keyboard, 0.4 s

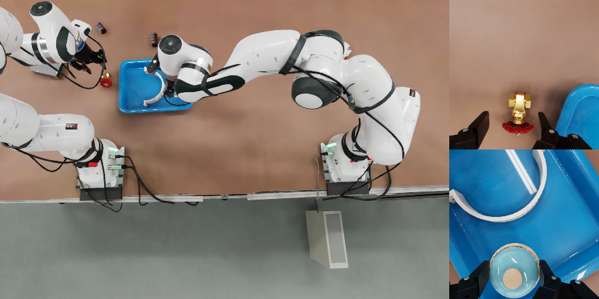R -220 1032 514, -15 99 7, 44 0 90, 64. L -567 1017 602, 0 100 0, 94 0 33, 63. Camera 1104, 0 97 23, 100 0 0

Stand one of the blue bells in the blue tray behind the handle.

R> d2 f32 w3 x39 L> d4 f40 e3
